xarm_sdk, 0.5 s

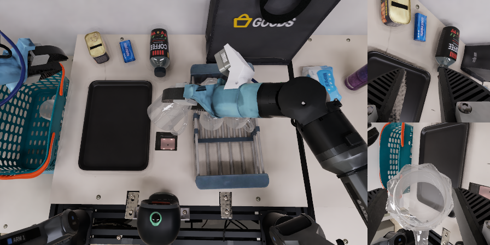R 283 -14 389, 24 75 -61, 8 -64 -76, 68. L 404 297 349, 58 -47 -67, 27 -66 70, 32. Camera 108 -28 832, 28 1 -96, 1 -100 -1
right.set_servo_cartesian([283.0, -14.4, 389.3, -128.9, -12.4, -7.5])
right.set_gripper_position(619)
left.set_servo_cartesian([404.1, 296.8, 349.4, 133.6, -14.9, 36.9])
left.set_gripper_position(292)

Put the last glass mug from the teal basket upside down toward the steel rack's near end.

right.set_servo_cartesian([236.2, -69.1, 352.8, -153.3, -32.9, 13.2])
right.set_gripper_position(246)
left.set_servo_cartesian([369.8, 449.1, 273.8, 163.9, -19.7, 21.4])
left.set_gripper_position(295)
